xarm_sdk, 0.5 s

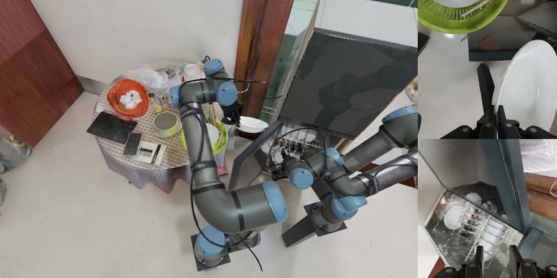R 270 -130 779, 64 -27 -72, 76 10 64, 34. L 410 80 934, -23 -33 -92, 54 -82 16, 4. Camera -169 366 1786, 53 -14 -84, -25 -97 1
right.set_servo_cartesian([270.2, -129.6, 778.6, 138.2, 15.5, 84.0])
right.set_gripper_position(325)
left.set_servo_cartesian([410.3, 80.1, 933.9, 169.9, 21.6, 29.7])
left.set_gripper_position(42)

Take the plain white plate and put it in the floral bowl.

right.set_servo_cartesian([247.7, -111.4, 843.6, 135.3, 17.0, 92.0])
right.set_gripper_position(331)
left.set_servo_cartesian([390.7, 12.2, 846.7, 145.3, 7.9, 1.1])
left.set_gripper_position(0)
